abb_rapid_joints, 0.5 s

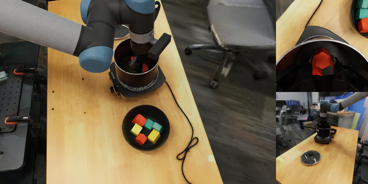R joints -187 -60 90 -122 -93 32, 675 38 141, 4 -6 -100, -63 -77 2, 34. Camera 621 -402 795, 3 45 -89, 100 -8 0
MoveAbsJ [-187.1,-60.1,89.7,-122.4,-93.0,32.1], vmax, fine, tool0;
g_MoveTo 34.4;

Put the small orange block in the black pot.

MoveAbsJ [-187.0,-60.1,89.6,-122.3,-93.0,32.1], vmax, fine, tool0;
g_MoveTo 44.4;
